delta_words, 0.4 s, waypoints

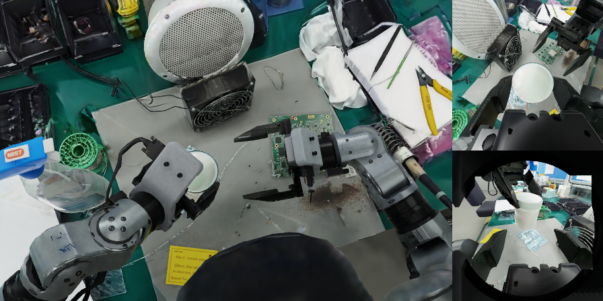R 30 587 135, -98 16 -14, -14 -2 99, 82. L -42 554 120, 50 65 58, 75 1 -66, 62. Camera 714, 0 96 26, 100 0 0

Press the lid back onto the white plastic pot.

R right 16 up 8 away 4 tipnear 1 cw 1 tipright 1 open 1 L left 8 up 26 near 3 tipaway 2 ccw 3 tipright 2 close 41
